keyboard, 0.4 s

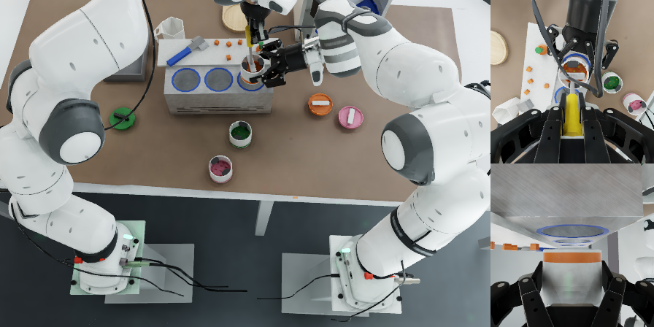R 28 925 667, -91 41 -1, 1 0 -100, 70. L 29 771 657, -3 100 9, 26 9 -96, 18. Camera 1094, 1 93 37, 100 -1 0

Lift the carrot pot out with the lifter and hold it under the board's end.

R> d24 r1 s15 e1 x40 L> a40 r27 w22 i2 q7 l1 x18
